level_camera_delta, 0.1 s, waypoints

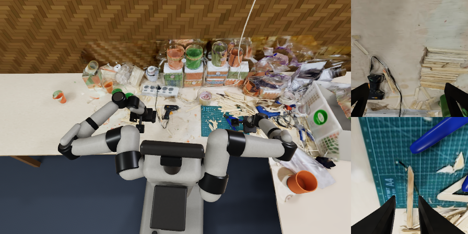R 434 1178 536, 0 100 0, 9 0 100, 28. L -169 1028 525, 1 100 2, -100 1 5, 89. Camera 1207, 0 88 47, 100 0 0

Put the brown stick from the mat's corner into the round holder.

R501508501500501500499 L502500499
